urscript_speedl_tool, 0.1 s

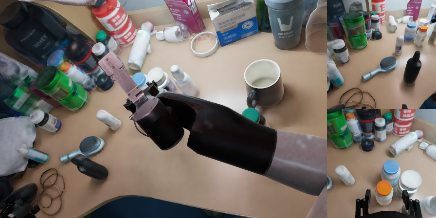R -307 541 366, -49 55 68, 82 4 56, 63. L -668 563 94, 24 57 79, 96 0 -29, 69. Camera 706, -35 81 46, 92 40 0

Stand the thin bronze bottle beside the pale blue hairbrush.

speedl(in_tool([-0.016, 0.095, -0.086, -0.06, -0.05, -0.09]), a=5) # right
rq_move(18) # right
speedl(in_tool([0.000, 0.000, 0.000, 0.00, 0.00, 0.00]), a=5) # left
rq_move(0) # left
